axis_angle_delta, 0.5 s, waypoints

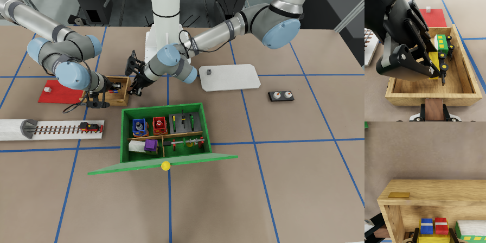R 314 -271 52, -50 4 -86, -7 -100 -1, 48. L 321 -185 37, -5 -64 -76, -100 7 0, 27. Camera 804 7 707, -41 7 -91, 6 100 5

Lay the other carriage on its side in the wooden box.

right position: 0.0 -0.1 -0.9; rotation: -0.57 -0.79 -0.23 0.1; gripper: 0.9
left position: 0.0 0.0 0.0; rotation: 0.57 -0.05 0.82 0.1; gripper: 0.0
